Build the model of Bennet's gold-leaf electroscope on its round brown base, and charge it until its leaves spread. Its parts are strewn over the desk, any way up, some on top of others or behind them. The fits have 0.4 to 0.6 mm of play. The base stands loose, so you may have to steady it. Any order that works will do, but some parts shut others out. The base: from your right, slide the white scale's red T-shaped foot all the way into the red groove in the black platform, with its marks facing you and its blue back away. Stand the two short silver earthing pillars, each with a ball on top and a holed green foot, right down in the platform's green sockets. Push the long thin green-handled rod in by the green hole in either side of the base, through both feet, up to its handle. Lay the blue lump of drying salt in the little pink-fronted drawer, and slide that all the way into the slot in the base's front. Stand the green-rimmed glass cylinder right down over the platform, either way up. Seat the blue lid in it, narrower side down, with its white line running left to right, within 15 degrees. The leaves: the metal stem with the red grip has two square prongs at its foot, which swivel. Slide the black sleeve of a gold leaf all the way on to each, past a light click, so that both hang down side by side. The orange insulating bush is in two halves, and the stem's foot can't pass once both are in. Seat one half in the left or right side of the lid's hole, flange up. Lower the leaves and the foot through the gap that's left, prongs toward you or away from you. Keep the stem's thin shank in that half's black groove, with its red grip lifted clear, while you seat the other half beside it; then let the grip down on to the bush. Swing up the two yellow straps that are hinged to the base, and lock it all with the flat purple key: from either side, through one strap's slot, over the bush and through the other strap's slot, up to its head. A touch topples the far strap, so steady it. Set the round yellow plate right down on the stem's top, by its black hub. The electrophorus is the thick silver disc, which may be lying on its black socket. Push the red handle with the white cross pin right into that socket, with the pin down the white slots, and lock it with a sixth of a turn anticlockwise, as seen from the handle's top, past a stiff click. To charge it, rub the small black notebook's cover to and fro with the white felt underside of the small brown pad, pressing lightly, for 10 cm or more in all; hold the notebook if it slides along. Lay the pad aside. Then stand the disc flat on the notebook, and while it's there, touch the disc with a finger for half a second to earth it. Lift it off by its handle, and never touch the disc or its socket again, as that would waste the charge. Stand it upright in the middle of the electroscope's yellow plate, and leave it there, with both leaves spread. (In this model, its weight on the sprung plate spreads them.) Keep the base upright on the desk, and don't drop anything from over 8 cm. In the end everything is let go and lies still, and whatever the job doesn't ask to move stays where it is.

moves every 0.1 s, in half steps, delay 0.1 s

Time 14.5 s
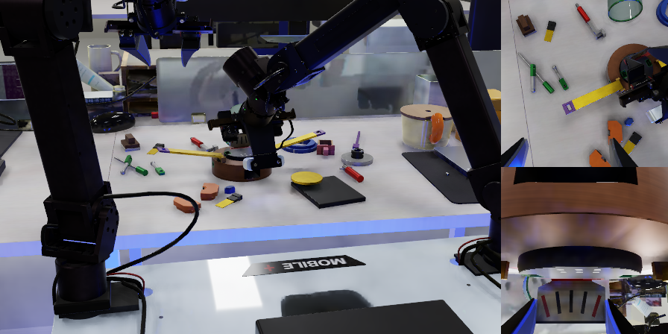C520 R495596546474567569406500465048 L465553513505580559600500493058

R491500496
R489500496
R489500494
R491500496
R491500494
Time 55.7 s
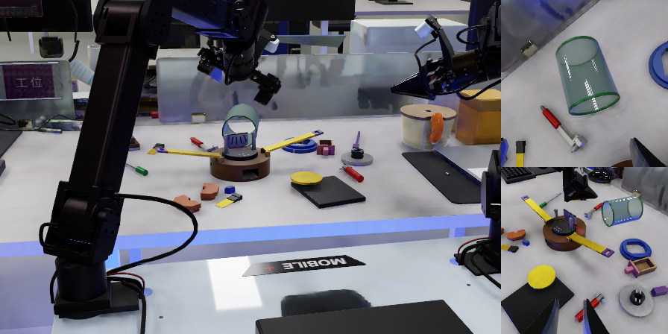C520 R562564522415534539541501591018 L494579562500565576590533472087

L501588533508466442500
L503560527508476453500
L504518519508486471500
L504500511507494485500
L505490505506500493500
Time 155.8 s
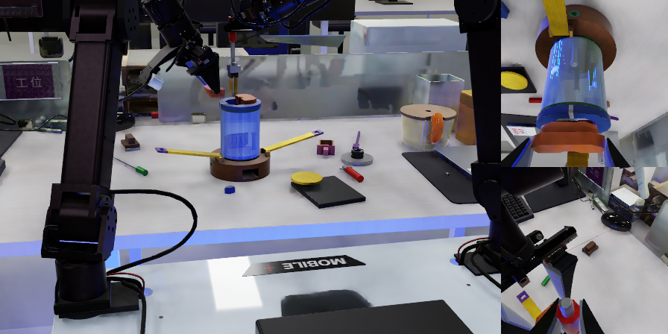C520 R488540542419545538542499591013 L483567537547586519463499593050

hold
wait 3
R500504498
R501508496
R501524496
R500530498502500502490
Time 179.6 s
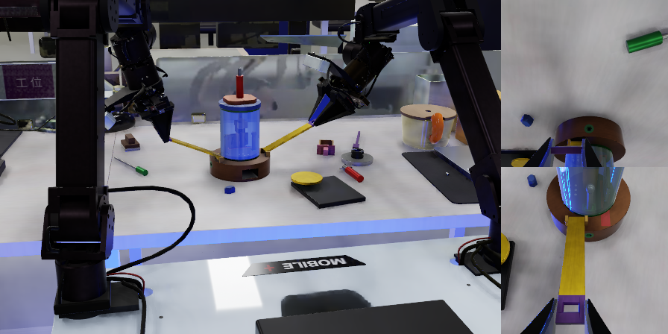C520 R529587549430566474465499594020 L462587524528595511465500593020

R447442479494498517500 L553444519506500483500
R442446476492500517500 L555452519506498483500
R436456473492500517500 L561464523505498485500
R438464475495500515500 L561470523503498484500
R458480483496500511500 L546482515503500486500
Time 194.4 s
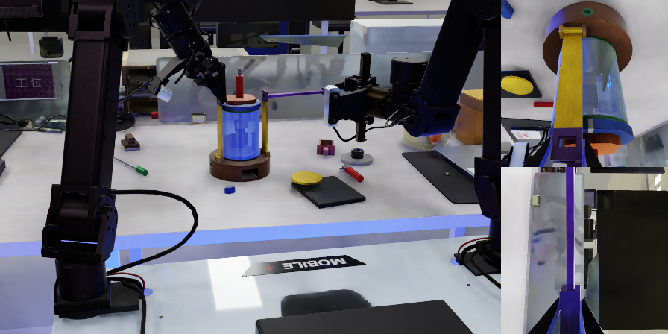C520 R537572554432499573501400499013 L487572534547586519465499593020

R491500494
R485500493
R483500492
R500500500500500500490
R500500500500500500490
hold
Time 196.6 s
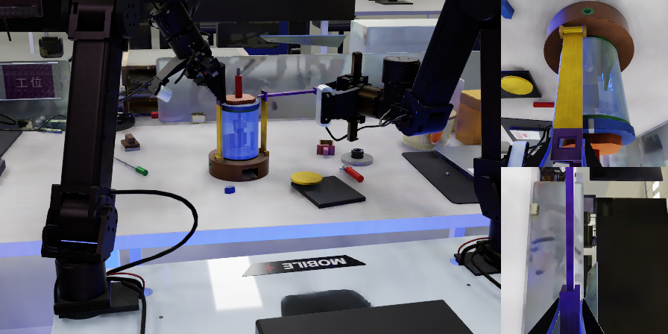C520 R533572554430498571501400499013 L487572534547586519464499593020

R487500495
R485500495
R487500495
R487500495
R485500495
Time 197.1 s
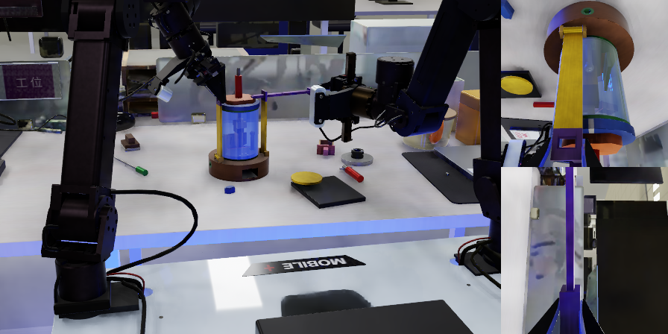C520 R530572553430499571501400499013 L487572534547586519464499593020

R485500495
R487500495
R485500495
R485500495
R485500495
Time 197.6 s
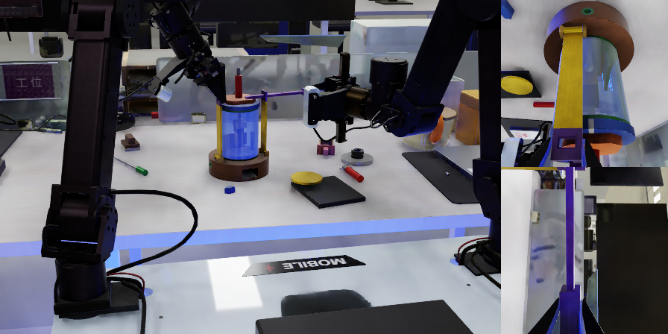C520 R527572551430499571501400499013 L487572534547586519464499593020

R485500495
R487500495
R485500495
R485500495
R485500495
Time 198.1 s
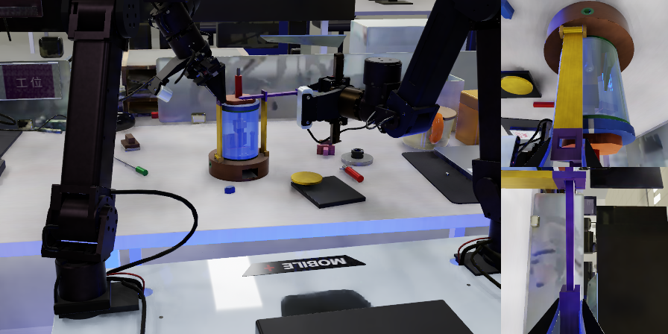C520 R524572550430499571501400499013 L487572534547586519464499593020

R485500495
R485500495
R485500495
R485500495
R485500495
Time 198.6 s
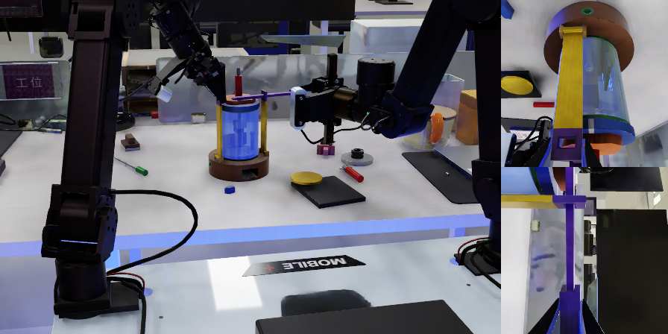C520 R521572549430499571501400499013 L487572534547586519464499593020

R487500495
R487500495
R485500495
R485500495
R491500496
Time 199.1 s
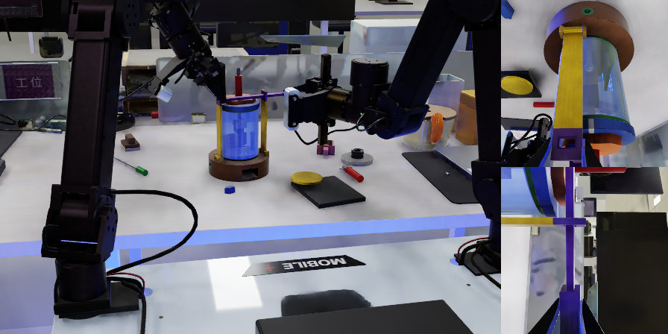C520 R518572548430499571501400499013 L487572534547586519464499593020

R494500499
hold
hold
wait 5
R496500497
R491500494500502500490
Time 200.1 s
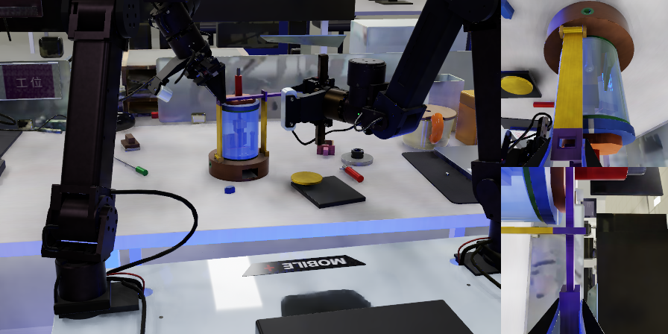C520 R517572547430499571501400499013 L487572534547586519464499593020

R487500493
R485500493
R485500493
R483500492
R500500500500500500490
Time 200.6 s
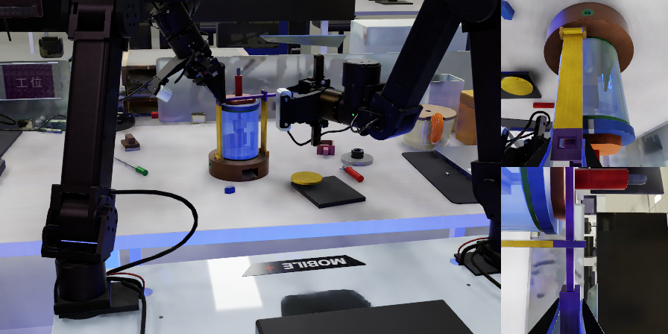C520 R514572546431499572501400499013 L487572534547586519464499593020

R500500500
hold
hold
hold
hold
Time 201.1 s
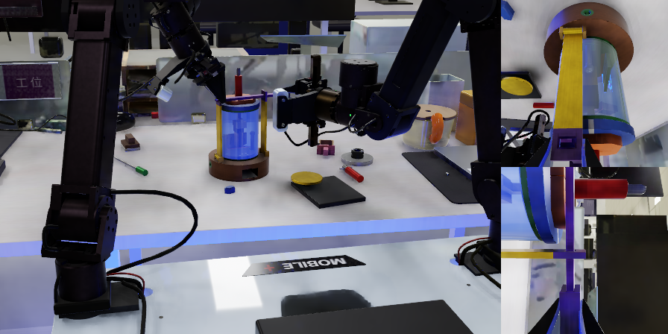C520 R513572546431499572501400499013 L487572534546586519464499593020

R496500497
R491500496
R489500496
R483500492
R483500492
R483500492
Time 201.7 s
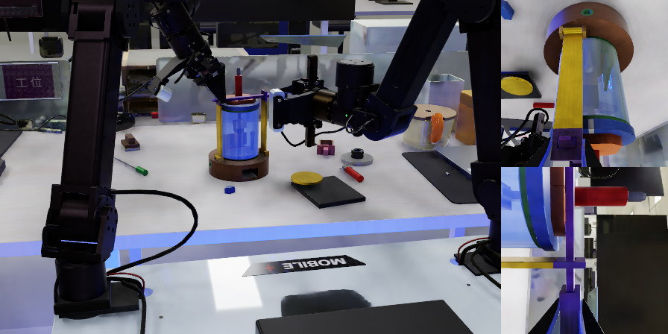C520 R512572545432499573500400499013 L487572534547586519464499593020

R487500495
R487500495
R485500493
R485500493
R489498496
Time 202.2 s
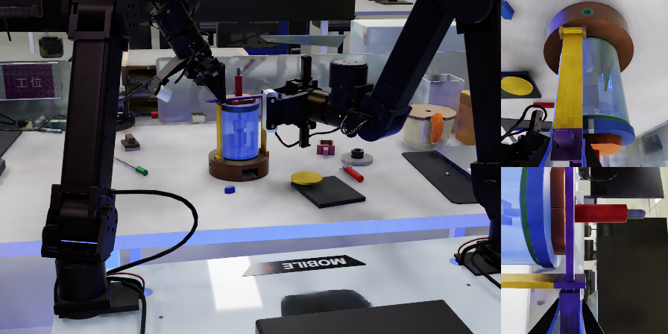C520 R509572544432499573500400499013 L487572534547586519464499593020

R493498496
R496500497
R496500497
R494500499
R494500499
R496500497
R496500497
R496500497
R496498497
R496500497
R496500497
R496500497
R496500497500498500514 L500500500500500500514
R496500497500498500513 L500500500500500500514
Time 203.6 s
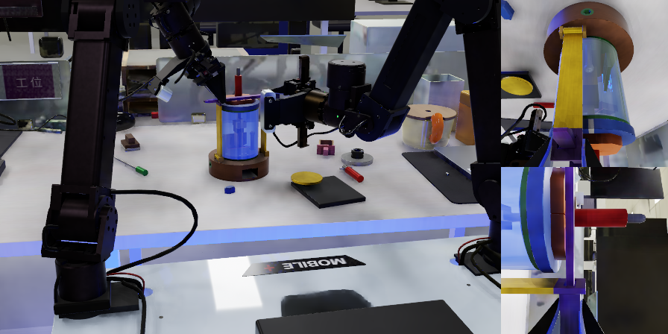C520 R508572544432499573500400499014 L487572534547587519464499593022

R498500498500498500511 L499496504500500500509
R509502506 L500490508
R509502506 L501492506
R507502506 L499496504
R505502503 L500496502
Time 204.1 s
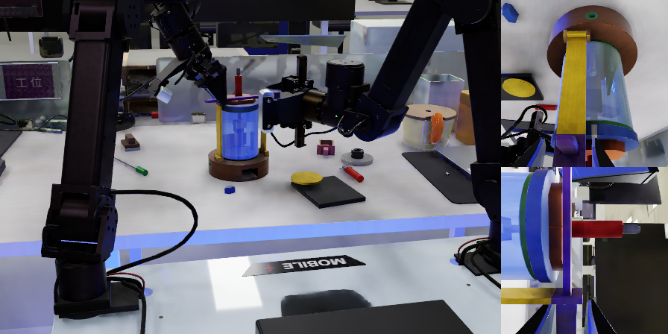C520 R507571543430498571501400498025 L487573534546587517464501593033

R505502503 L500496502
R504502503 L500496502
L500496502
hold
hold
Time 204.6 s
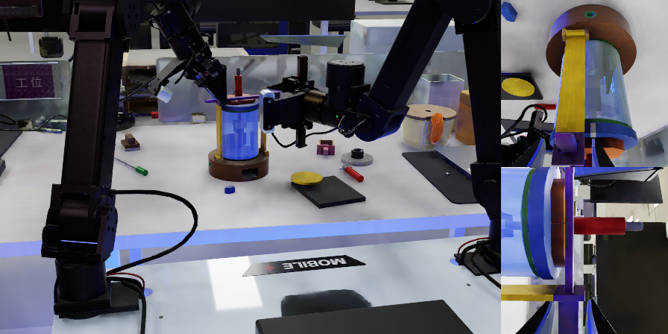C520 R507572543430499572500400499025 L487573534546587518464500593033

hold
hold
R515500487500500500514 L492484498
R528500473500500500514 L485470495
R530500463498500498507 L474458489506506499500
R524500460497498495500 L464454485511512498500
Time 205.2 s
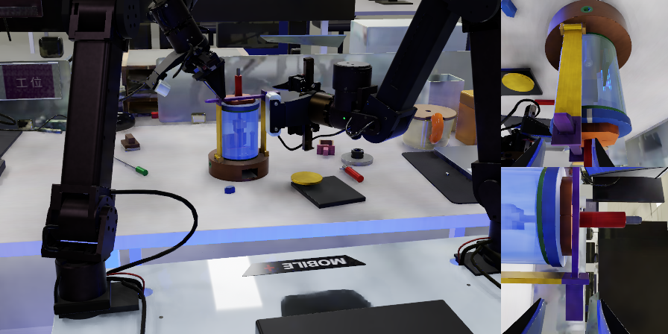C520 R511572540431500572499400500038 L486569534547586519465499594033

R491508465488496479500 L451456490537534499500
R457520469479494465500 L440466492559556500500
R446524465475494452500 L436476493578568506500
R453526458475494444500 L440480494590572510500
R460528457477492440500 L446482487594570519500
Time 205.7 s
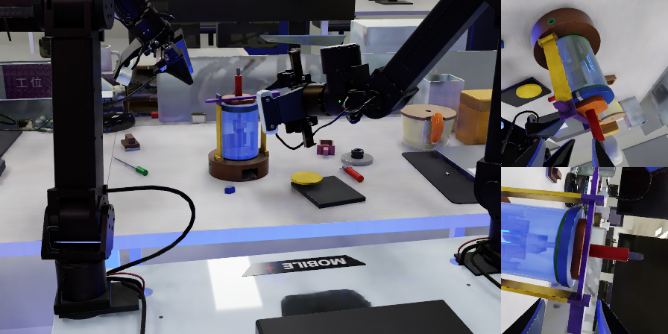C520 R505573532430523568479403511039 L472560530556576533495463593033

R466530458479490441500 L449482481597568524500
R461546461479486431500 L454486476592558529500
R453562462477482420500 L460490476588550530500
R459580451480478408500 L464492468591548537500
R471588441481474402500 L461494461596548542500
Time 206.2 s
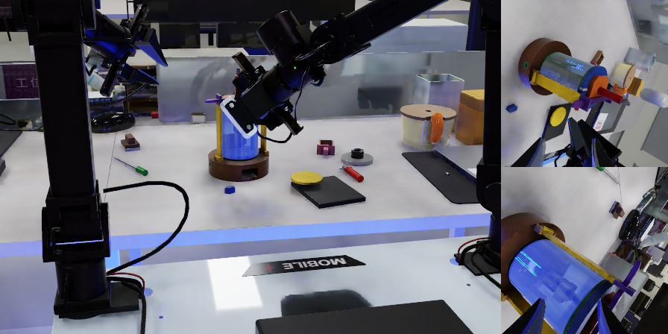C520 R493579523447565555433428519039 L461558522563557553540418541033

R488590438485470405500 L464498456598546550500
R502588441486470409500 L469502453599544555500
R514572450489474424500 L476506448600540559500
R519556455491476435500 L480510447599536563500
R517528475496486460500 L486512450590530561500
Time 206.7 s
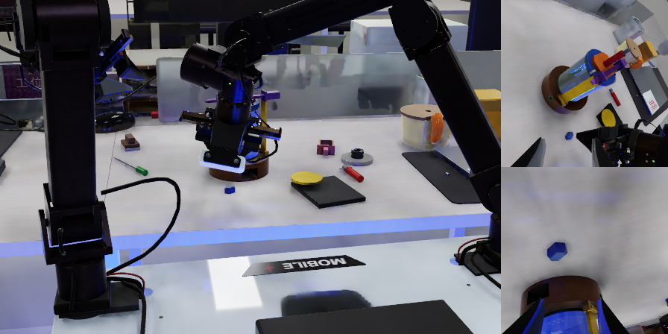C520 R489597511489592539401485506039 L453560509564537567571438467033

R515512489498494481500 L489512453582526559500
R511502498499498494500 L496512460567520550500
R506500499 L499512465557516542500
R504500499 L500506482534510525500
R506500499 L499500494516506511500
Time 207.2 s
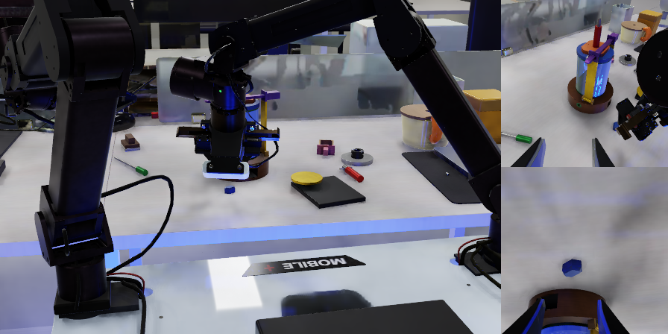C520 R490600508497593537400496502039 L451565498563524574577494436033

R504500499 L500500500505504503500
hold
hold
hold
hold
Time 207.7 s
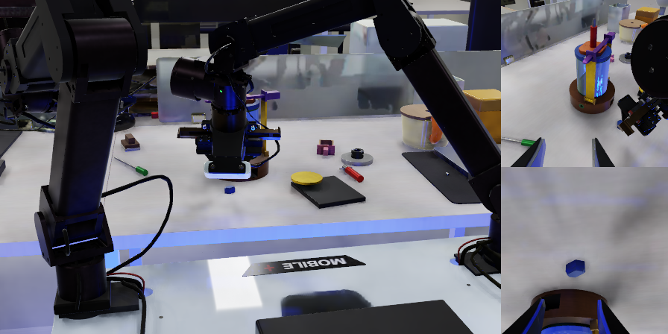C520 R491600508498593537400498502039 L450565498564522573575499434033

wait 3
R499512504
R498522508
R498532512500502500500
R500536512
R498532512
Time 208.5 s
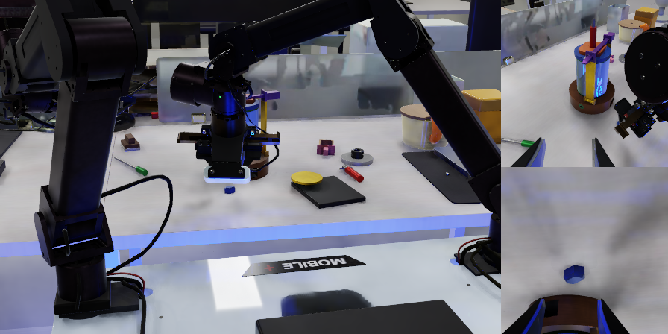C520 R491603510499593537400498502039 L450565498564522573575500434033

R498520508
R499518506
R499518504
R499520506
R499518506
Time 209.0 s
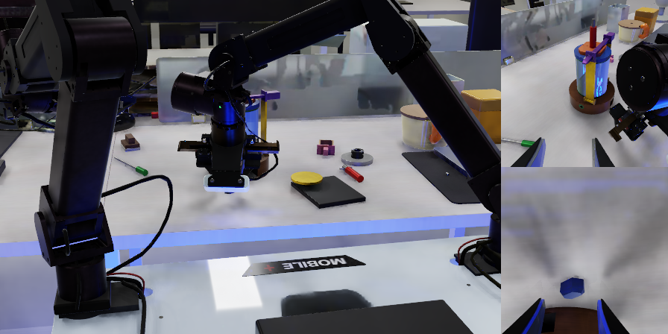C520 R490607511499593537400498502039 L450565498564522573575500434033

R499518506
R501520504
R502516502
R500510500
R498506500
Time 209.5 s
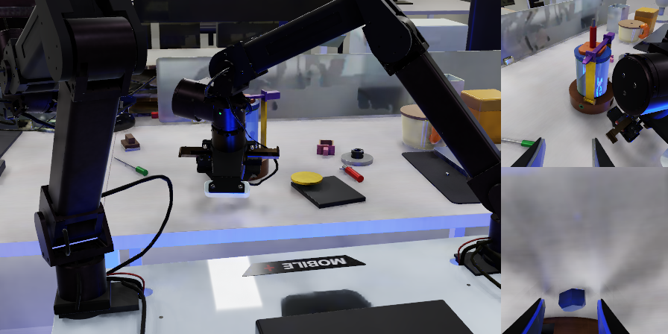C520 R491609513499593537400498502039 L450565498564522573575500434033

R498506500
R498506500
R498504500
hold
R500502500500502500461
R500502498500502500461
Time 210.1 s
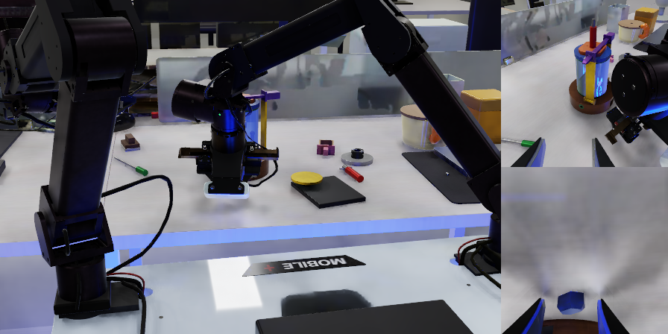C520 R490610513499593537400498502024 L450565498564522573575500434033

R500500500500502500476
R500500500500502500482
R500500498500500500482
R502500498500500500482
hold
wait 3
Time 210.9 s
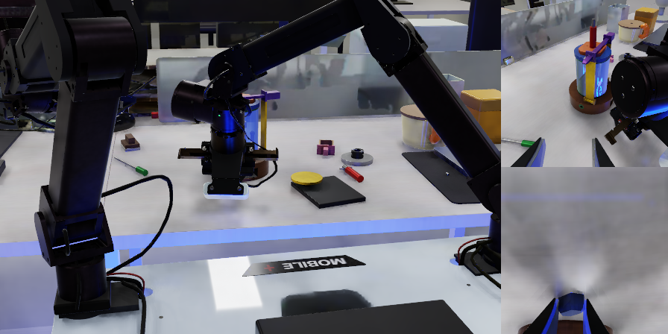C520 R490610513499593537400498503018 L450565498564522573575500434033

R500492498
R502484498
R508458502498508502490
R511432506498516508490
R540420516494546521490
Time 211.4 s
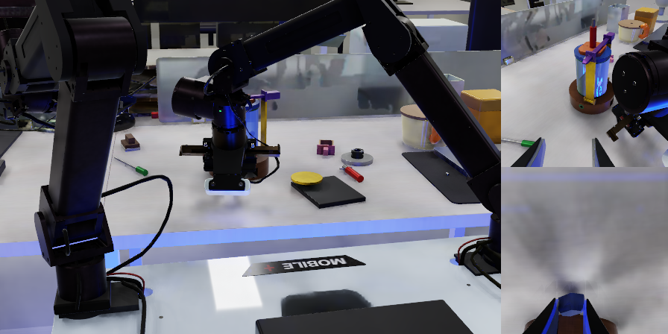C520 R491607512500593536400498505018 L450565498564522573575500434033

R569428522490574531490
R589440522487596536490
R593446517486602538490
R590452508486606538490
R587456503486606538490
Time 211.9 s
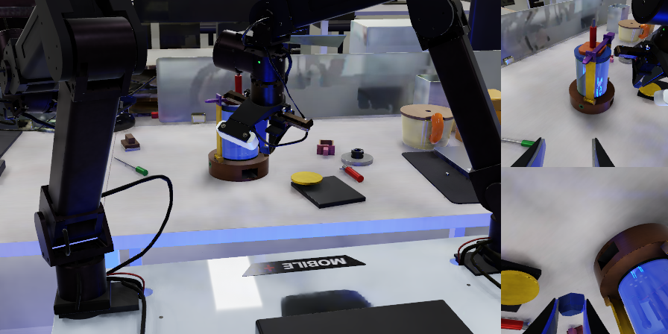C520 R509591517498595530425479563018 L450565498564522573575500434033

R569470510485608536490
R549482518485608536490
R531494529483610535490
R521498535483610535490
R515496538483610533490
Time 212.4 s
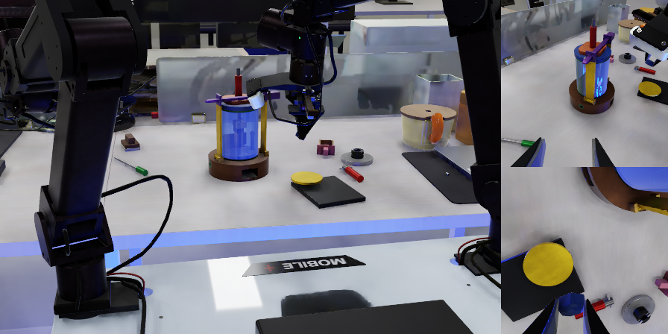C520 R523586521495598522504479598018 L450565498564522573575500434033

R512496541483612531490
R514498542481612531490
R516500540480612531490
R518498542480612531490
R516498544478610528490
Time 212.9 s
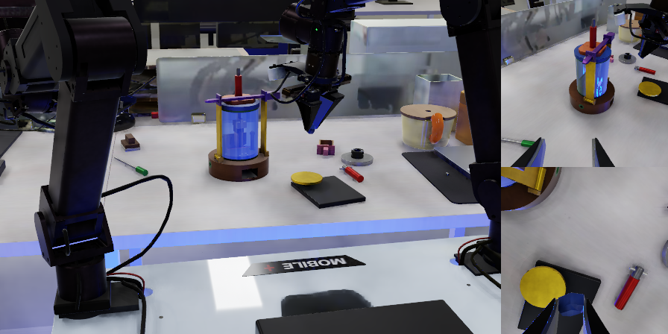C520 R528586531489598515581500559019 L450565498564522573575500434033

R507502557478610528490
R503510566476612528490
R502516572474612527490
R501518576472612525490
R504518578472612525490
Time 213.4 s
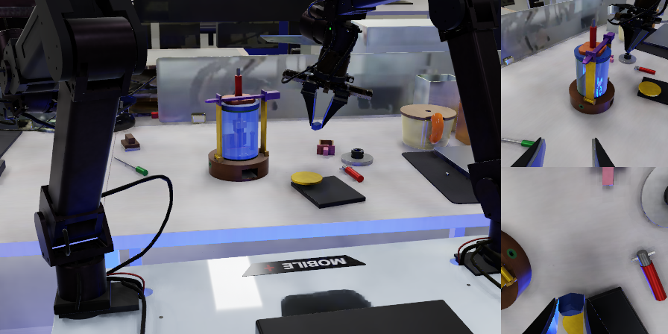C520 R532589545481598509594521474019 L450565498564522573575500434033

R509520577471612525490
R515522578468610526490
R517522579468610526490
R523524578464610525490
R525524579464610525490
